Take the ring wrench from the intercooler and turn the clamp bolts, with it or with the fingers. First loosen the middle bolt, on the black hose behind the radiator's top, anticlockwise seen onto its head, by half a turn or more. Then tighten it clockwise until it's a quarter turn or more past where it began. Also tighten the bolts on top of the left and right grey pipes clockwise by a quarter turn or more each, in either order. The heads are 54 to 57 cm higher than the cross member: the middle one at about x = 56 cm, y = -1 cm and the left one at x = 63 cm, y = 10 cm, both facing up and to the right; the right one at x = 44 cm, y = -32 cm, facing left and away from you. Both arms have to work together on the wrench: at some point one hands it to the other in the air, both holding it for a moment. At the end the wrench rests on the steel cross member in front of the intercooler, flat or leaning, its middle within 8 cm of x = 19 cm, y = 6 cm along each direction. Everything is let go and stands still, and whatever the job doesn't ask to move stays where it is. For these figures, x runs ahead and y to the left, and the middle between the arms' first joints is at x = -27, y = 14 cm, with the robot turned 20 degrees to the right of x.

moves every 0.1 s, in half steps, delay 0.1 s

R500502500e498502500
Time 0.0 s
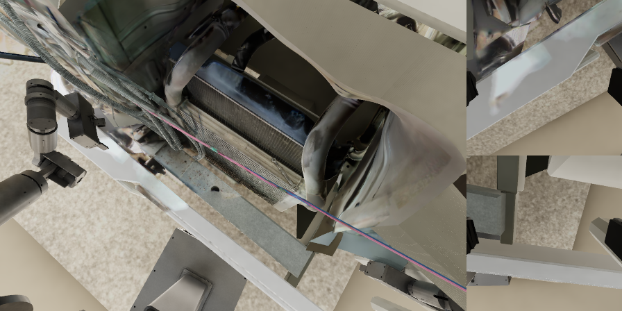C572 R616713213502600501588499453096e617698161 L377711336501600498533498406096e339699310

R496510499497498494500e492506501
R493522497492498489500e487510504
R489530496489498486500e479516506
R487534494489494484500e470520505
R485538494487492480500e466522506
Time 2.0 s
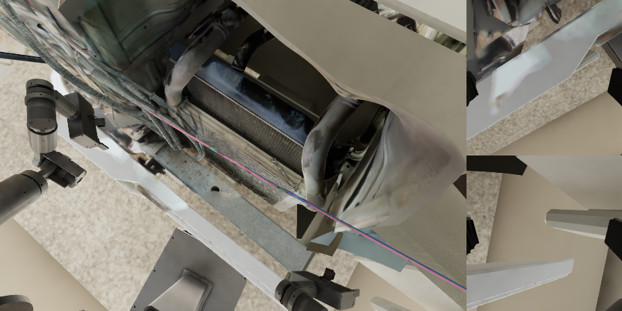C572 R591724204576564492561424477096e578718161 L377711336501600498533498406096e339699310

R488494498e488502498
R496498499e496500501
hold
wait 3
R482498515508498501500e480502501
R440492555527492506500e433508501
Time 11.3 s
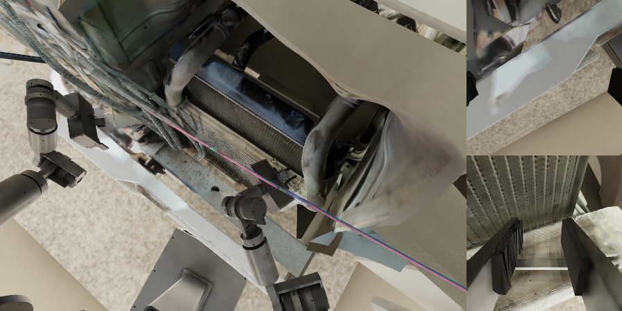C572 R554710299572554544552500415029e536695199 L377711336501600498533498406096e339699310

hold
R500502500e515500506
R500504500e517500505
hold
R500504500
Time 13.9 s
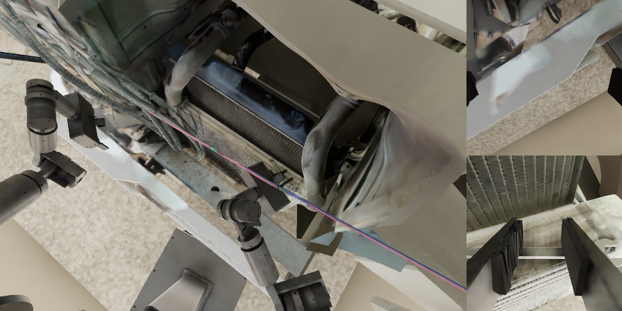C572 R551711297572554544552500415029e537695199 L377711336501600498533498406096e339699310

R500488498
R493482497
R489476494
R493484497e510496509
Re511498506
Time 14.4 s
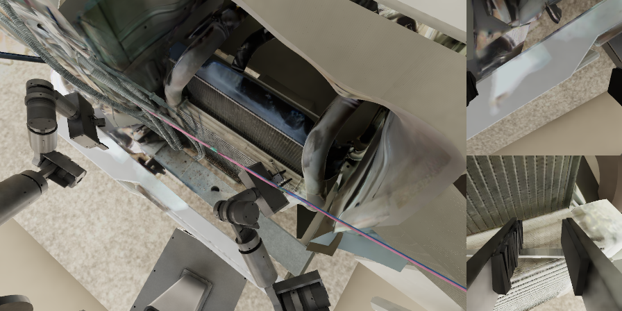C572 R549707295572554544552500415029e536694200 L377711336501600498533498406096e339699310

hold
hold
hold
R495500495492492489500
R492498489484486476500
R491498485483486472500
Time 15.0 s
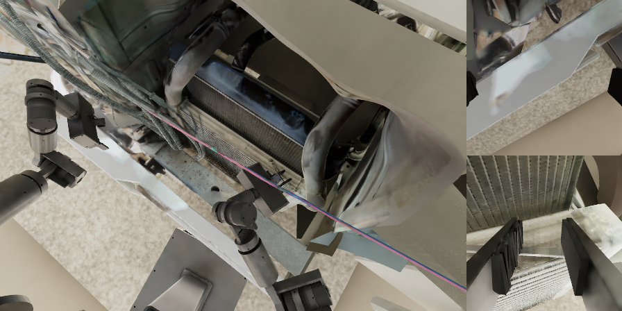C572 R548707295573552544555493417029e538695200 L377711336501600498533498406096e339699310

R491500485483486472500
R492502487483484472500
R492500487483484472500
R493502485483486472500
R495502485483486472500
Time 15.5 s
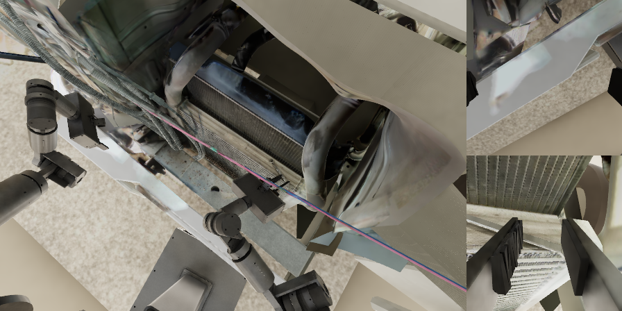C572 R546706291579539548561464429029e539698198 L377711336501600498533498406096e339699310

R495502485483486472500
R495504485483486472500
R496506487484486474500
R498506486484486474500
R499506484483486472500
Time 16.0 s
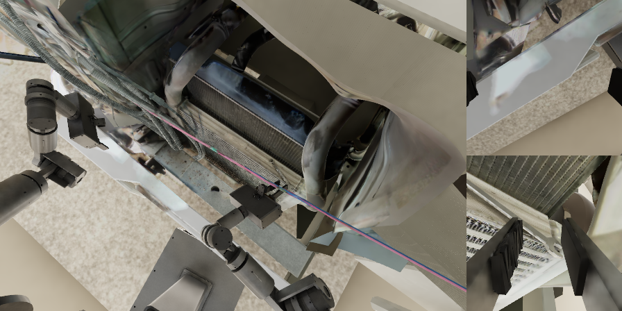C572 R545707287580526554557438445029e543702194 L377711336501600498533498406096e339699310

R499506484483486472500
R500508486483484472500
R500508488483484472500e509532456
R502508486483486472500e502534449
R503514483484488476500
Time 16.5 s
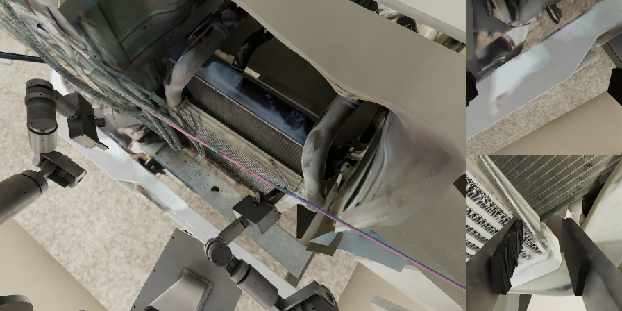C572 R544708284577515562545419462029e547707188 L377711336501600498533498406096e339699310

R503508491491492485500
R503506493491494485500e501518469
R503506491489490480500e501522459
R502510489489492484500
R505508491489492486500
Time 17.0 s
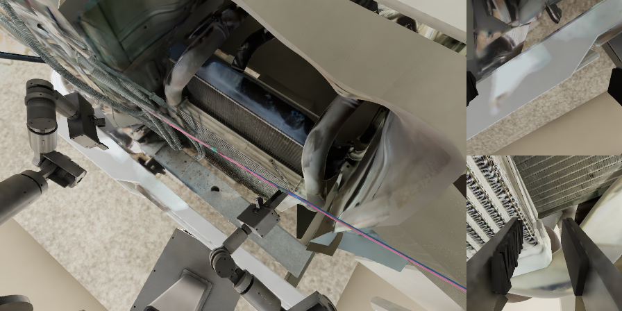C572 R545710281573508567532408476029e550713179 L377711336501600498533498406096e339699310

R505506493489492486500
R505506495491494485500e500516464
R503506495492494487500e493518461
R503510493492494491500
R504504497494494491500
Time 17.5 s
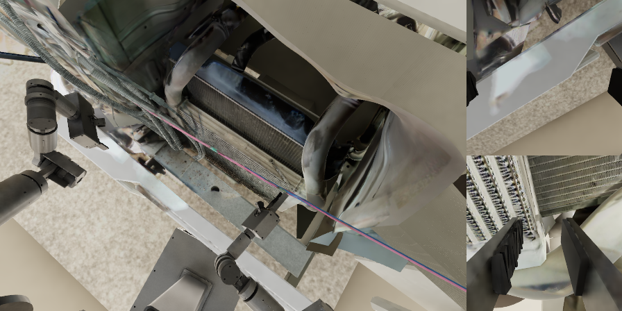C572 R546712280569504572520403486029e552716171 L377711336501600498533498406096e339699310

R506504497494496491500
R504504497494496491500e498510476
R504504497494496491500e493510473
R503506495495496493500
R504502497495498495500
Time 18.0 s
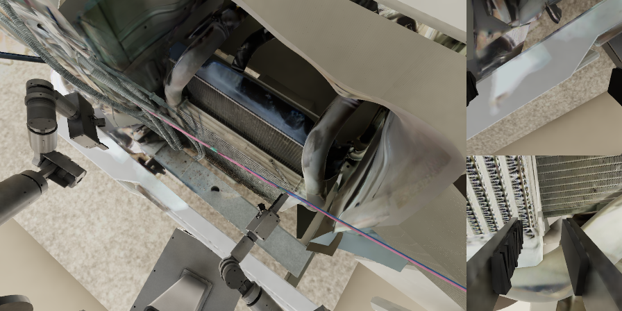C572 R546712279566502575512401492029e554718167 L377711336501600498533498406096e339699310

R504502499495498495500
R504502501495496493500
R504502501495496493500e503506483
R504502501497496492500e499506480
R504504499494496491500
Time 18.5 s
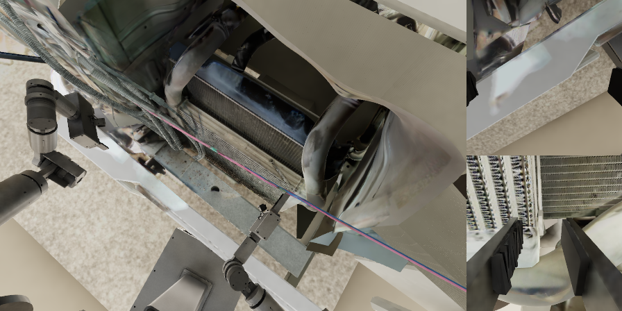C572 R548713279564501577505400497029e556719164 L377711336501600498533498406096e339699310

R504504501494496491500
R504502501495496493500
hold
hold
hold
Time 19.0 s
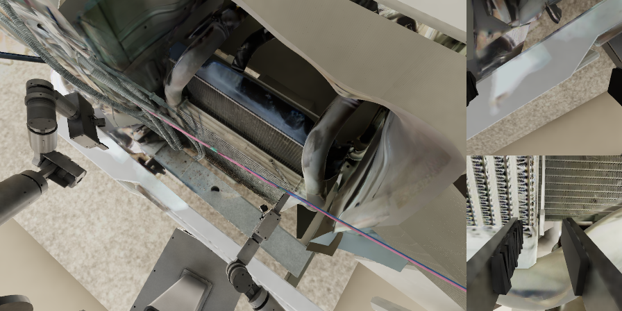C572 R548713280561500579500400500029e559720163 L377711336501600498533498406096e339699310

hold
R502500502
R503500504
R503500504
R503500504502500500500
R505500503
R505500503
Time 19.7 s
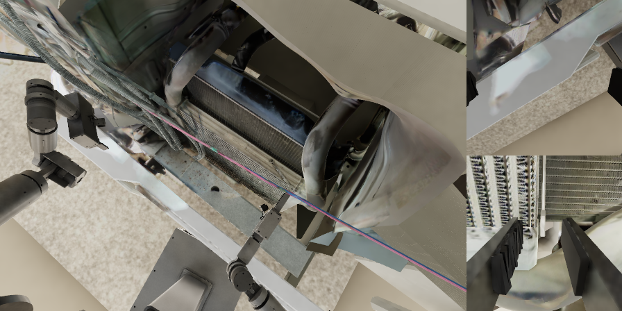C572 R549713280561500579500400500029e559720163 L377711336501600498533498406096e339699310

Re495502493
R503500504e492502491
R503502504
R503500504
R503500504
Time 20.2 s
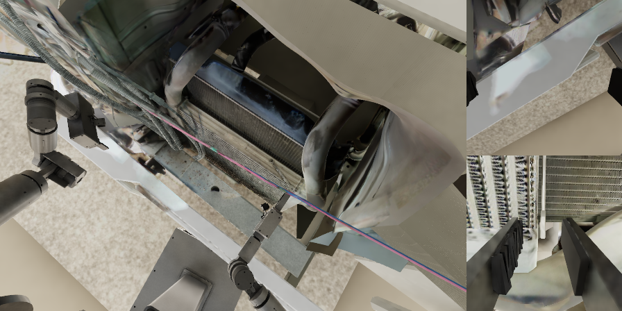C572 R550713281561499579499400500029e558720162 L377711336501600498533498406096e339699310

R503500504
R503500504
R503500504
R503500504
R503500504
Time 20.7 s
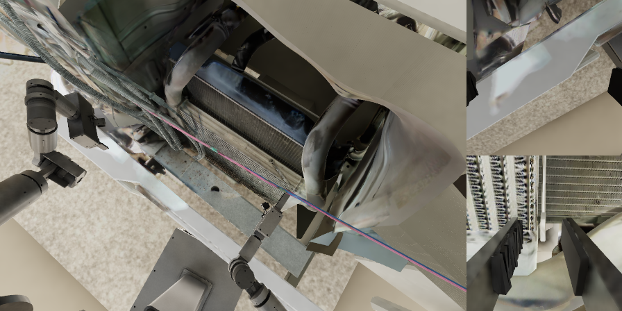C572 R550713282561499579499400500029e558720163 L377711336501600498533498406096e339699310

R505500503
R505500503
R503498504
R503498506
R503500504
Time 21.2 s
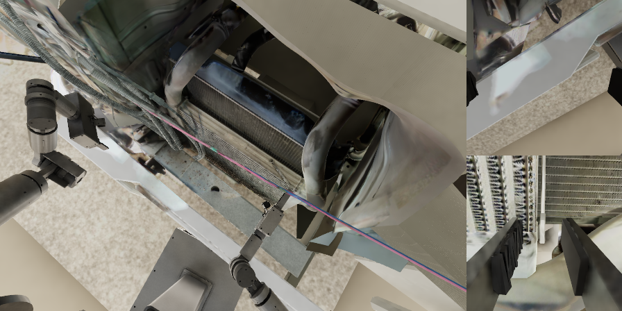C572 R551713283561499579499400500029e559719163 L377711336501600498533498406096e339699310

R502500502
R503500504
R505500505
R505500503
R503500504
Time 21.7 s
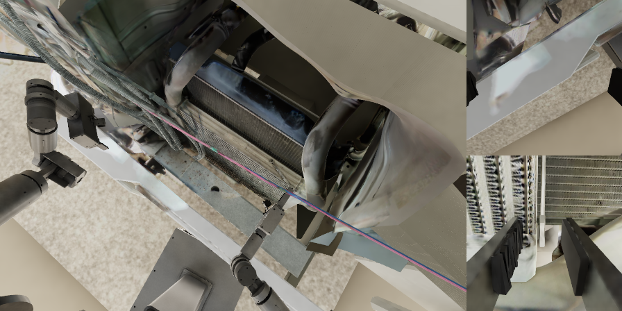C572 R552713284561499579499400500029e559719164 L377711336501600498533498406096e339699310

R503500504
hold
R502500502
R503500504
hold
R503500504
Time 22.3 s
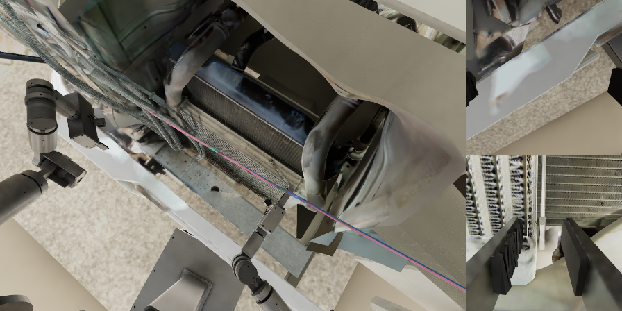C572 R552713284561499579499400500029e559719164 L377711336501600498533498406096e339699310

R503500504
hold
R503500504
R503500504
hold
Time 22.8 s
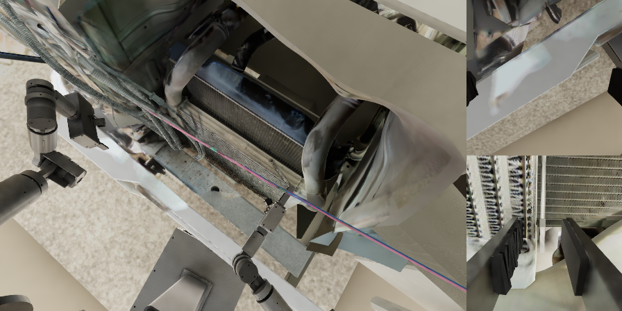C572 R553713285561499579499400500029e560719165 L377711336501600498533498406096e339699310

hold
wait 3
R500500502500500502472
R500500502500500502472
hold
hold
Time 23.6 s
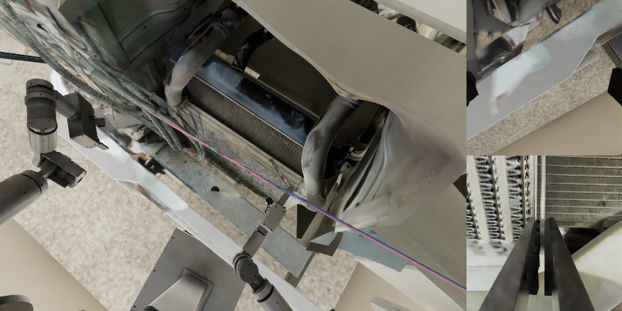C572 R553713286561500579500400500004e559719165 L377711336501600498533498406096e339699310

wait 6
R487484492
R473470484
R473478486
R480490491
R485494494
R485494496
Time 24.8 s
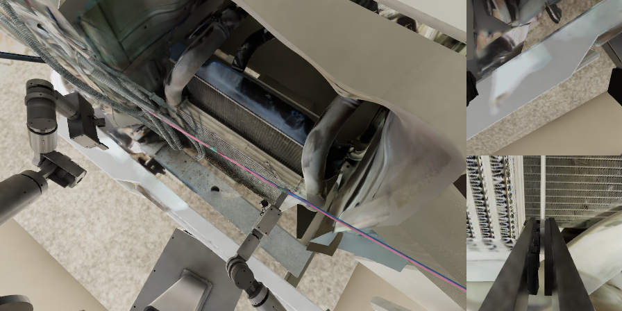C572 R548709283561500579500400500004e556719165 L377711336501600498533498406096e339699310

R485494496
R487494496
R491496495
R491496497
R491496497
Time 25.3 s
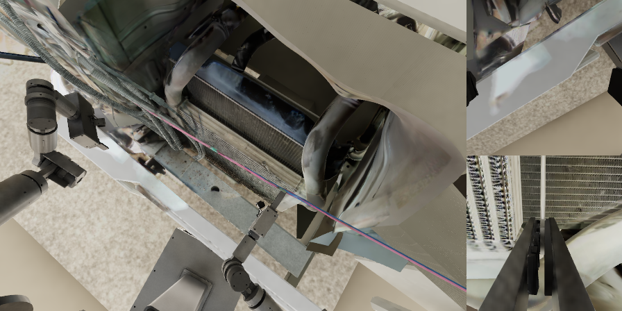C572 R545707282561500579500400500004e554719165 L377711336501600498533498406096e339699310

R491498497
R491498497
R493498497
R493498497
R494498499
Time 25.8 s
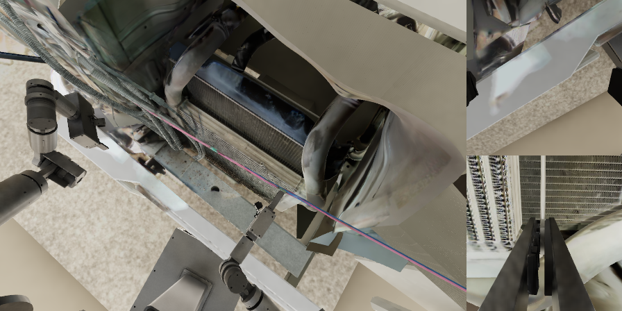C572 R543707281561500579500400500004e553719165 L377711336501600498533498406096e339699310

R494498499
R496498499
R496498499
R496500499
R496500499
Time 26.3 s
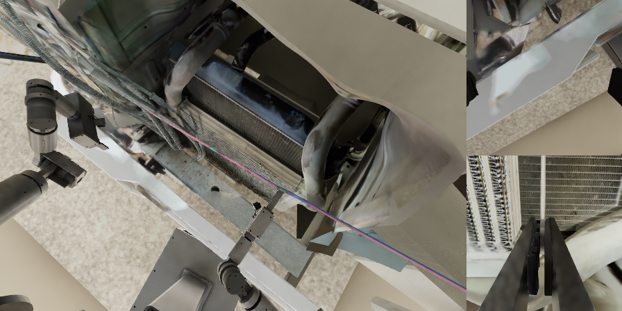C572 R541706281561500579500400499004e552719165 L377711336501600498533498406096e339699310

R496498499
R496498499
R496498499
R496498499
R495500497
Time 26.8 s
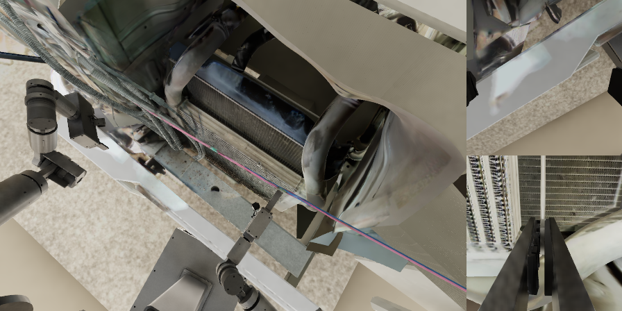C572 R540706281561500579501400499004e551718165 L377711336501600498533498406096e339699310

R496500499
hold
hold
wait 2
L503506493498498498500e497504494
L512522474490492491500e489516480
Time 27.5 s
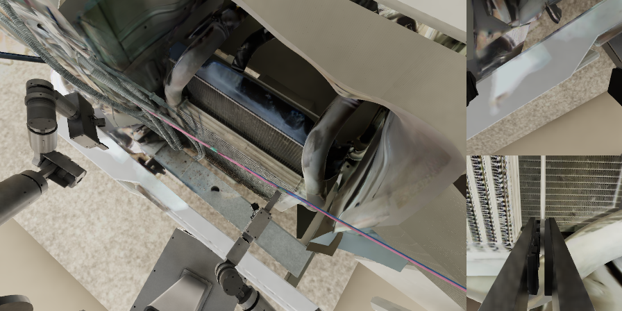C572 R540706280561500579500400500004e550718165 L377711336502600498533498406096e338700309

L522540448481482481500e477532459
L528552424470472477500e466542441
L529552406461466474500e458546428
L529544394453458473500e449548413
L522530391447454476500e444542408
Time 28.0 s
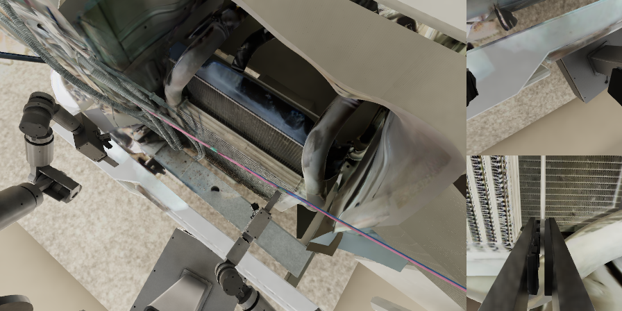C572 R540706280561500579500400500004e550718165 L384722317526593475552465422096e330709295

L515514394446452479500e437536401
L507498406445452485500e438526405
L501488421447456486500e443516410
L496484442456462491500e451510423
L495484458465470496500e462504441
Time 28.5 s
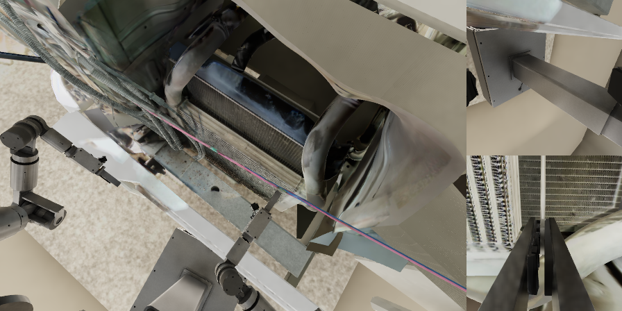C572 R540706280561500579500400500004e550718165 L388722292557567453565428477096e315716271

L496490476479484497500e476500465
L499498492494496499500e492500487
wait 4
Le500500498
L506500499504504497500e504500501
L512500498509510494500e509502505
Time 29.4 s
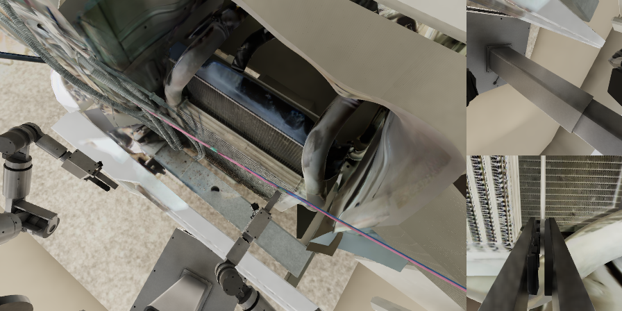C572 R540706280561500579500400500004e550718165 L388720288563560451565425493096e311717265

L518500499515514491500e512502508
L524500498518518489500e516502512
L528502495522524486500e521502515
L534502496526528486500e523502518
L538500496528530485500e528502522
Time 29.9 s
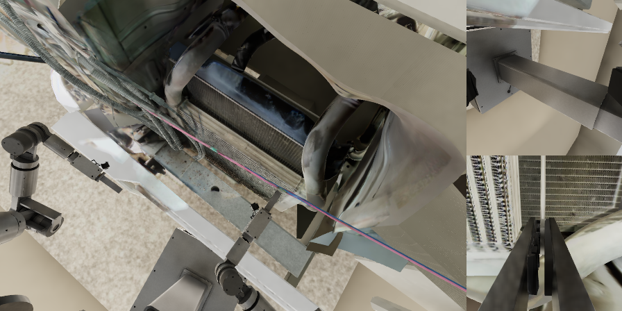C572 R540706280561500579500400500004e550718165 L394721287561562450554422469096e315717267

L540498495532534483500e530500523
L544498495533536480500e532500523
L546498494535538478500e535500525
L548498494537542478500e537498526
L548498494539544477500e539496530
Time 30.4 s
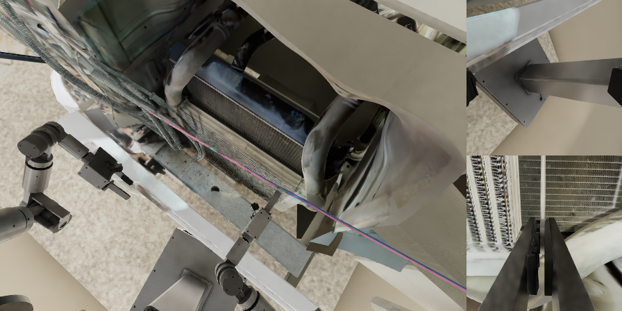C572 R540706280561500579500400500004e550718165 L404721286556566451526429435096e322717273

L548496496539546477500e539494530
L548494494539546477500e542494532
L548494494541546477500e539492528
L548494494541548479500e541490530
L546494494539548479500e541490530
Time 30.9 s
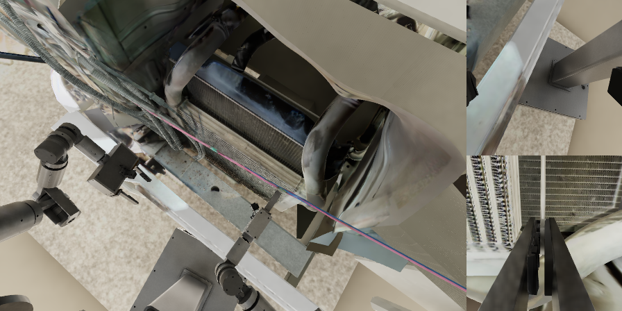C572 R540706280561500579500400500004e550718165 L419720284549574455473463411096e334716282

L544492495537546480500e539490526
L542492495537544482500e536488524
L540492495536544482500e535488525
L538492496534544484500e534486523
L534494496532540485500e530488521
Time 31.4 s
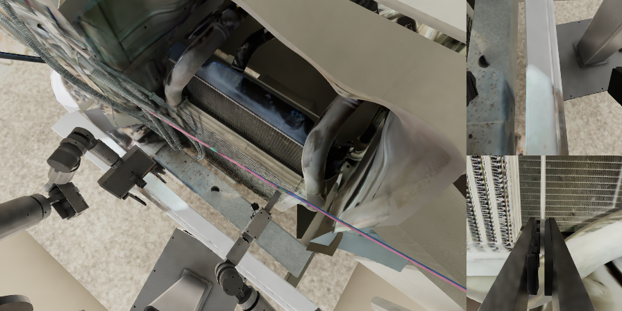C572 R540706280561500579500400500004e550718165 L430718283545581461433502426096e344713289

L530494497528536487500e527488518
L526494498527534489500e525488516
L524494498523530490500e521490515
L520494497519524491500e518492511
L514496498515520493500e513494508
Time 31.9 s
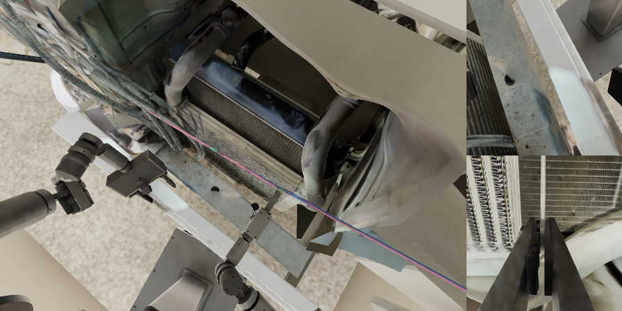C572 R540706280561500579500400500004e550718165 L437716282543585468415526455096e351709293

L510498500512514496500e511494506
L506498501506508497500e507496505
Le502498502
hold
hold
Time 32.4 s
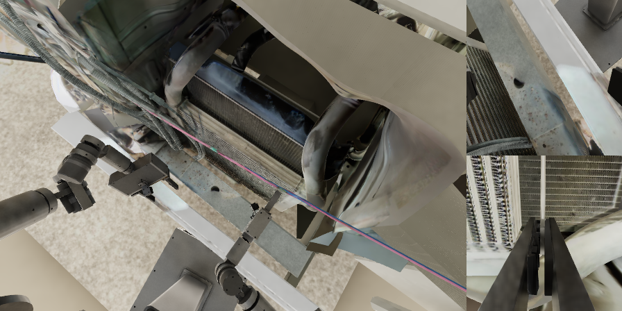C572 R540706280561500579500400500004e550718165 L439716282543585470412531464096e353708295

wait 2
L512498500500496500500e507496503
L547492500496488499500e518490511
L585486498491478495500e530480523
L613482499490470491500e537472530
L628478501488466490500e544466533
L630476503486464490500e546462535
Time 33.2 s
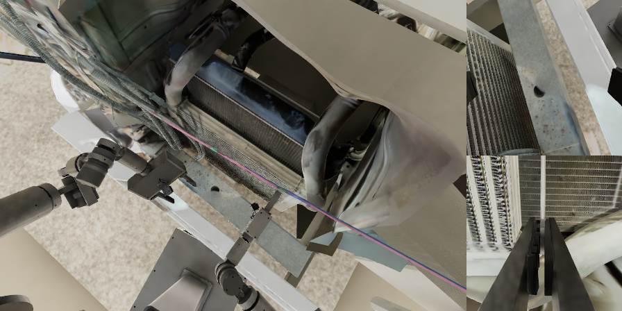C572 R540706280561500579500400500004e550718165 L460712282553581473423533446096e360703300

L620478504488466490500e544460533
L602482505490474489500e537464528
L580484505492480491500e530470521
L547490502495488495500e518482513
L516498499e505494503
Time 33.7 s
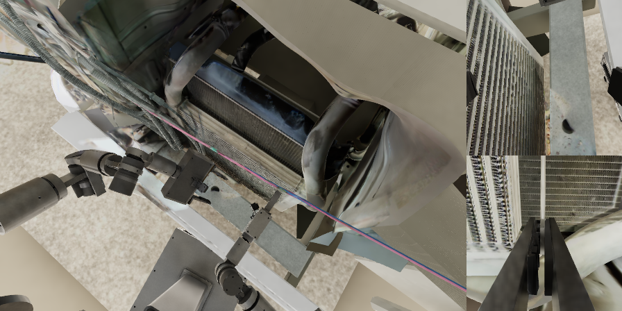C572 R540706280561500579500400500004e550718165 L488707283566573481443532425096e370694307

hold
hold
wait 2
R491500497499496494498e499502492
R466498493493490483498e486508474
R439500486487484470498e468510453
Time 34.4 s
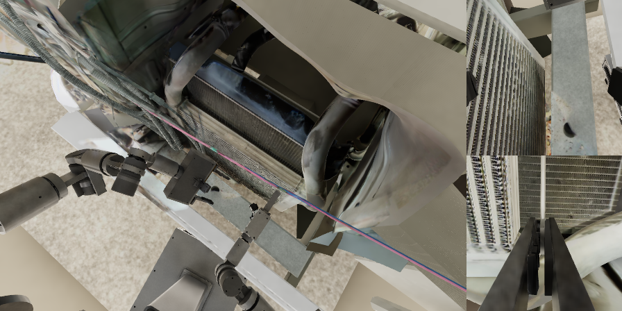C572 R538705280559498581496400501004e549719163 L489707283566573481443532424096e371694307

R415500478483480458498e457512436
R404500471482480452498e452508429
R401500468484478450498e453506425
R409502466486480454498e458502428
R426504470488486463498e464498443
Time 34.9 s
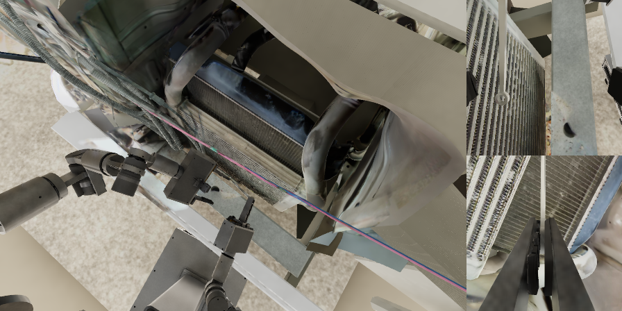C572 R513704274539489591453412510004e539721147 L489707283566573481443532424096e371694307

R456504481492492477498e478498465
R485502492499496492498e491500485
hold
hold
hold
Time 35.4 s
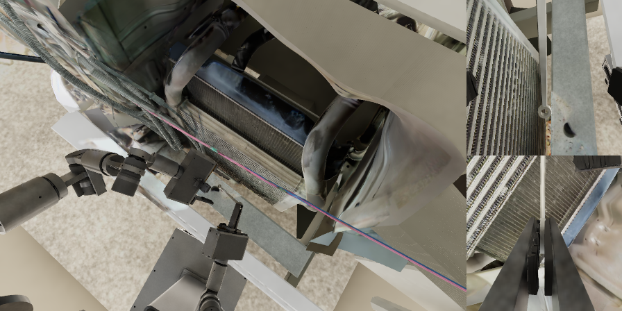C572 R506705270533488594440421510004e534721139 L489707283566573481443532424096e371694307

hold
L504506499500500500471
L510512498500500500471
L510512496500500500491
L510510496500500500478
L510510496500500500479
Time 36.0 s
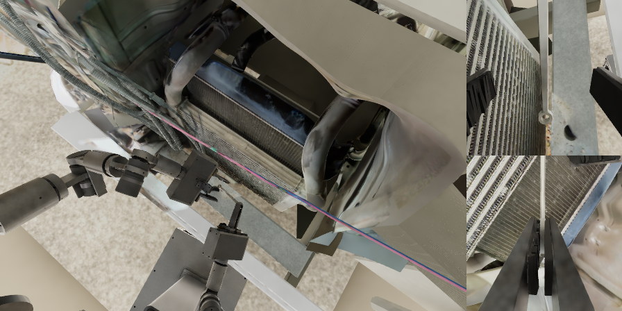C572 R506705270533488594440420510004e534721139 L491709282566573481444532424062e372694306

L508510497500500500493
L506508497
L506508497500502500484
L506508497500502500485
L506508499500500500495
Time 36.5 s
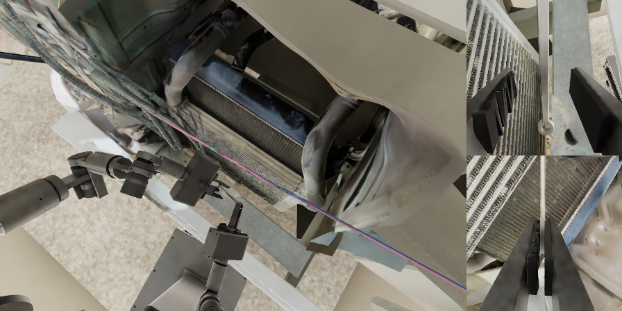C572 R506705270533488594440420510004e534721139 L493711282566572481444532424037e373695305

L506506499e504508487
L504506497e504508487
L504504497
L504504499
L504504499502500500493
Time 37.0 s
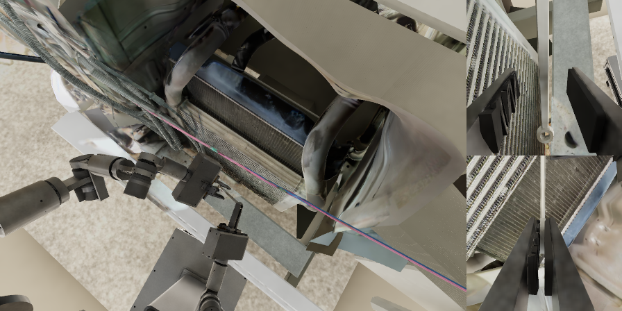C572 R506705270533488594440420510004e534721139 L494713281566572481444531423035e373696303

L502504498502500500493
L502504498
L502504500
L504504499
L504502497
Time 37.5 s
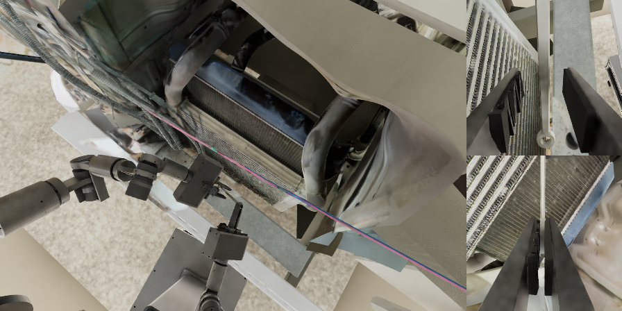C572 R506705270533488594440420510004e534721139 L495714281566572482444532424029e374696303

L502502498
L502504500
L504504499
L504504499
L502504500
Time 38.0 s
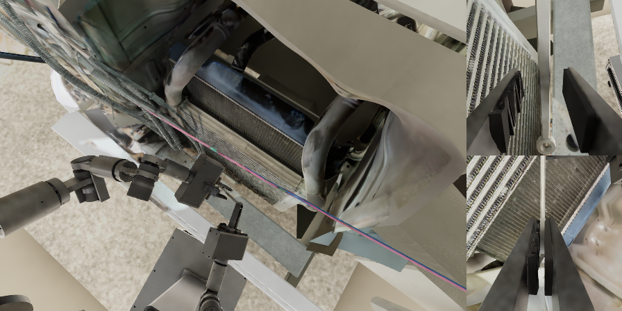C572 R506705270533488594440420510004e534721139 L496714281566572482444532423028e374696302

L500502500500502500472
L500500498500502500472
L500500500500500500494
L500500500500500500494
L500500500500500500494
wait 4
R500500500500500500522
R500500500500500500522
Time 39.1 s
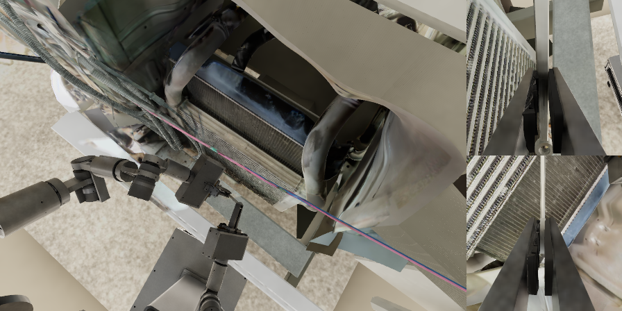C572 R506705270533488594440420510011e534721139 L496715281566572481444532424007e374696302

R500500500500500500507
hold
hold
hold
R501498494500500500526
R502496489500500500526
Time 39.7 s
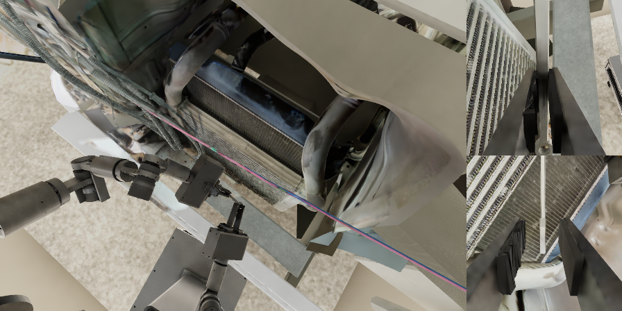C572 R506705270533488594440420510035e534721139 L497715281566572481444532424007e374696302

R502498489500500500505
R500498490
R500498490
R501498492
R501498494
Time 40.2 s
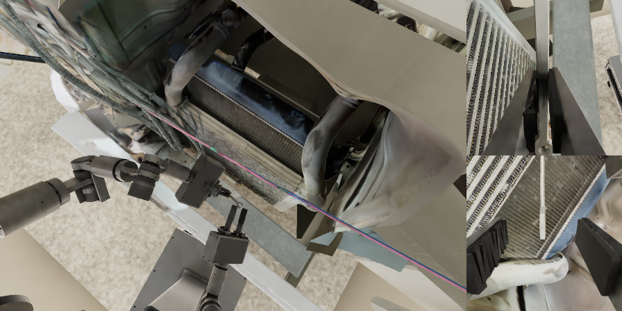C572 R506704267532488594441420510051e535721136 L497715281566572481444532424007e374696302

R501498494
R501498494
R501500494
R501500494
R501498496
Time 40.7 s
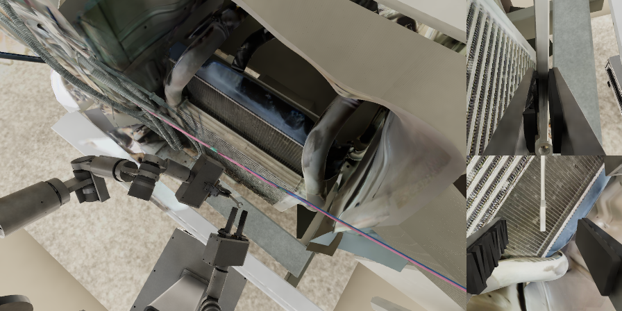C572 R506704266532488594441420510051e535721135 L497715281566572481444532424007e374696302

R501498496
R501498496
R501500496
R501500496
R501498494
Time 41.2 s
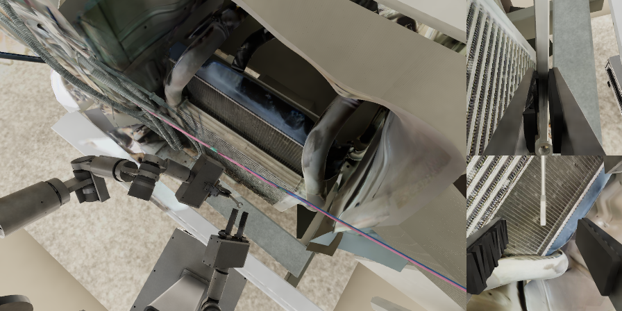C572 R506703265532488594441420510051e536721134 L497715281566572481444532424007e374696302

R499498494
R499500496
R501498496
R501498496
hold
